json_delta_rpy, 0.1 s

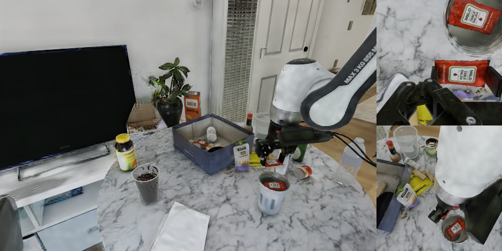R 485 3 149, 8 -3 -100, 57 82 2, 64. Camera 268 608 587, 65 -62 -45, -70 -71 -2

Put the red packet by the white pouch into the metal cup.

{"arm": {"position": {"x": -2.9, "y": 8.6, "z": 2.3}, "rotation": {"roll": 0.0, "pitch": 0.0, "yaw": -1.4}, "grip": 0.28}}
